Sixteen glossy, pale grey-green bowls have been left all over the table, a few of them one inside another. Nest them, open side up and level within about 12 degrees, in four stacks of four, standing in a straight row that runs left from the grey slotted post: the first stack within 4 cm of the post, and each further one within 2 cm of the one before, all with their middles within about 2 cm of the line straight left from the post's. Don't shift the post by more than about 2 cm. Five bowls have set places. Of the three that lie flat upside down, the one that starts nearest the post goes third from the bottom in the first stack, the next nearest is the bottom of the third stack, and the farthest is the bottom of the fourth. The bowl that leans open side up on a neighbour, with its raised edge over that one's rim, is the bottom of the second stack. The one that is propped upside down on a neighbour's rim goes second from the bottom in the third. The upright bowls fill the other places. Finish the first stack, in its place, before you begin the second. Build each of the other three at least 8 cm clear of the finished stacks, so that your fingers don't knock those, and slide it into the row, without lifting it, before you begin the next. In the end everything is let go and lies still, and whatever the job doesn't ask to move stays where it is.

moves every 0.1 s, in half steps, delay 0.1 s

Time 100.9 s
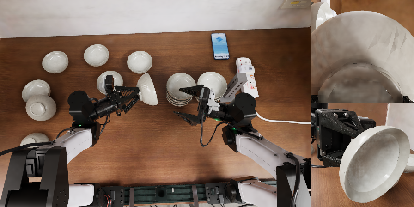C568 R517644308403500522522497597076 L487647317591504541502400505056

R491502485489478504500 L510468498501512496490
R493506493488484502500 L508468501506510497490
R493508497488488500500 L509468503508508499490
R494508499490490500500 L507470503508506499490
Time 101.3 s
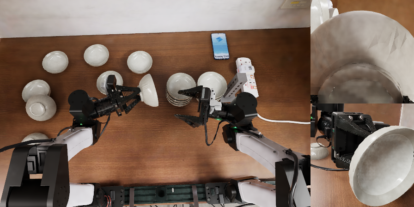C568 R516643307401499517517498599076 L487646316593503538500400507056

R494506501492492499500 L505476503506504499490
R496504501494494499500 L504484501
L502488500
L500492500
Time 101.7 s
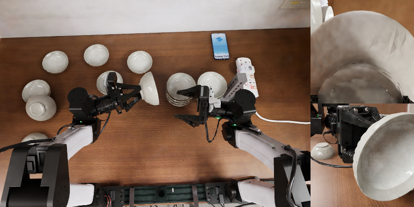C568 R516644307401500513513502599076 L488644316593502536500400506056

L500494500
L500494500
L500494500
L500494500
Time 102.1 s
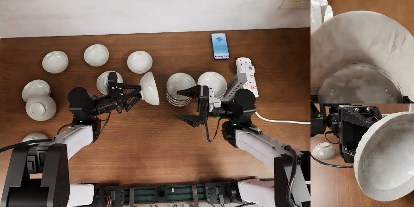C568 R516644307401500513513502599076 L488644316593502536500400505056

L500496500
hold
hold
hold
R484502503500500500476
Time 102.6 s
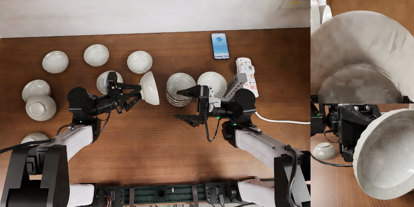C568 R516644307401500513513502599076 L488643316593502536500400505056

R468502504500498500476
R454502506500498502489
R449500509
R448500514500502502500
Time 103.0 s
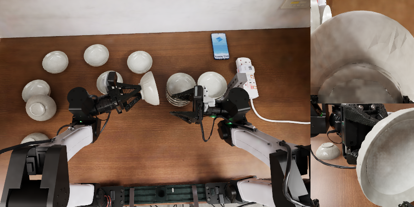C568 R510645307400500509509502600053 L488643316593502536500400505056

R448498516
R452496515
R455496512502506502500
R468494512502506502500
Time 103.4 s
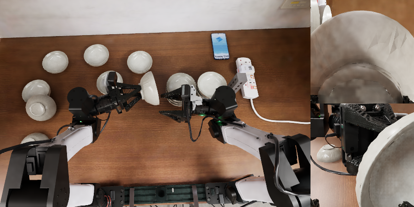C568 R501645307400500507507503600053 L488643316593502536500400505056

R477496510502506502500
R487494508502506502500
R493496505
R495496505
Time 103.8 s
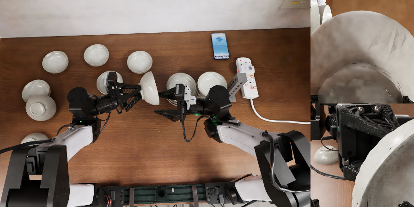C568 R499645308400500509509503600053 L488643316593502536500400505056

R497496505
R497496505
R496494503
R496496503
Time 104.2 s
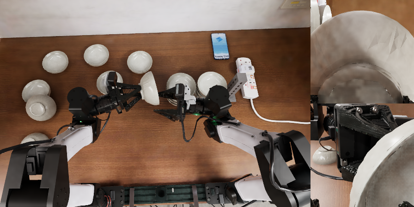C568 R499645309400500509509502600053 L488643316593502536500400505056

hold
hold
hold
hold
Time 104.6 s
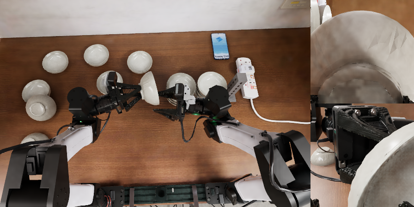C568 R498645309401500510510502599053 L488643316593502536500400505056

hold
R500500500500500500460
R500500500500500500460
R500500500500500500469
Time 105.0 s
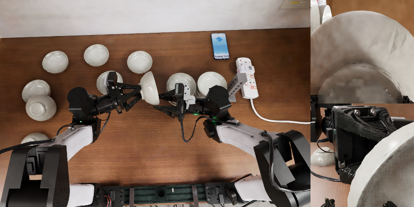C568 R498645309401500510510502599013 L488643316593502536500400505056

R500500500500500500487
R500500500500500500490
R500500500500500500490
R500500500500500500491
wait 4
L500500498500502500521
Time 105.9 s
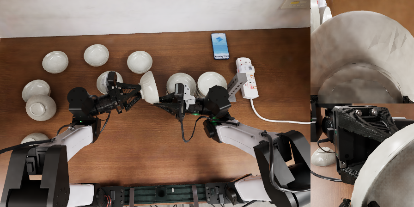C568 R498645309401500510510502599011 L488643317593502537500400505056

L500500498500502500521
L489500496500500500518
L481502497
R500502498504502497491 L454506494501488504500
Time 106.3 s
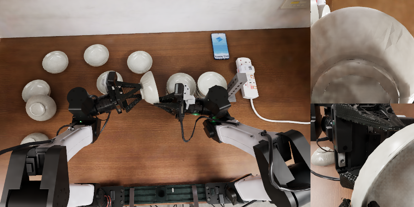C568 R498645309401500510510503599011 L488642316594501535500400504076

R498506498505504493491 L429514490501478506500
R493518497511510484491 L398522486504462511500
R489520496522514478491 L383534481503454516500
R485520495540514464491 L367540482505442526500
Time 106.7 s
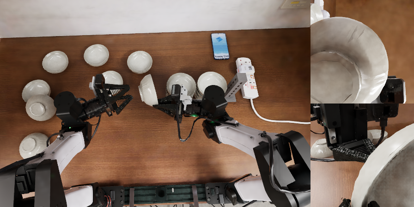C568 R497651308401509513514507599011 L474643314587505550503400505076

R483528497548514453491 L361542485506434535500
R482528501561506442491 L356546490507430548500
R481520509570500437491 L352550492504430554500
R484516515573488432491 L348554493497434560500
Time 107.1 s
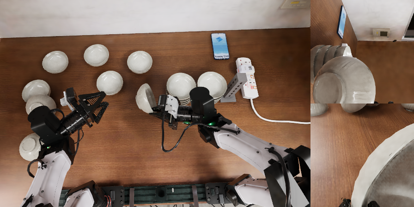C568 R494662304410539517515491598010 L452647311562519576518402510076

R487516517571480430491 L344556492489436563500
R487514519567470431491 L340550494482440568500
R487520517561464432491 L333538496477444573500
R488532514555458431491 L328536493468448573500
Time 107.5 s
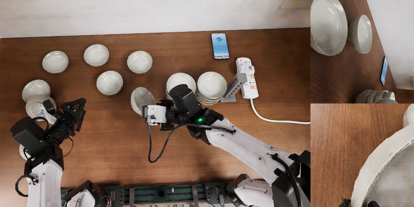C568 R490666304428566519492464593010 L431655308529541586538412529076

R492538512548456430491 L325542487458450571500
R492534512544450431491 L326550481447456565500
R492530512541448434491 L325552475440458560500
R492524512534450443491 L338548472441466553500
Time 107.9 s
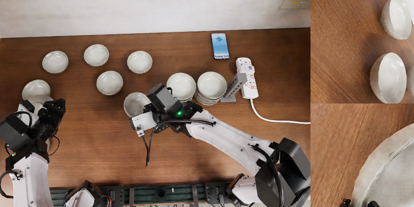C568 R488673303453587517455460580010 L407660307495564577553436556076

R494520511530452450491 L355544472441472545500
R498514511521462462491 L385538470449478534500
R499510508517468470491 L406532472458482526500
R503504506511480482491 L437524475473486517500
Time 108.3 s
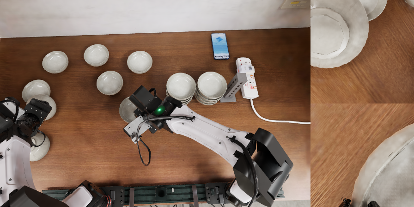C568 R486676304470593519432465564010 L391664306476577559557462573076

R503500504506488489491 L458520479481490509500
R504500499503492493491 L472518481489492504500
R502500500502494498491 L477518484490492502500
L479518486492492499500
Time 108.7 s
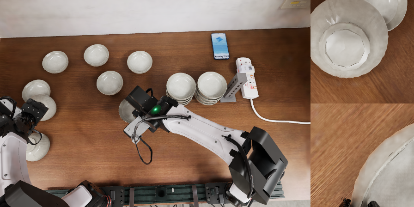C568 R486676304473594521428466560010 L388664305472579555558468575076

R501502496 L481518487492492499500
R501500496 L486514490494494499500
R501500496 L491508496
L495502497
